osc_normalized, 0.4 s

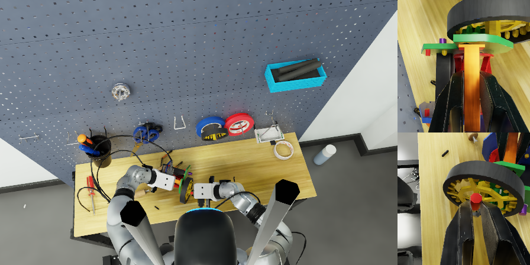R 251 14 114, 14 76 -63, 98 -3 19, 9. L 305 91 101, 9 -66 -75, -89 28 -35, 13. Camera 6 17 1128, 43 -3 -90, -4 -100 1

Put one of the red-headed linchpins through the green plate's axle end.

[-0.001, 0.020, -0.012, 0.011, 0.014, -0.021, 1.00, 0.000, 0.000, 0.000, 0.000, 0.000, 0.000, 1.00]
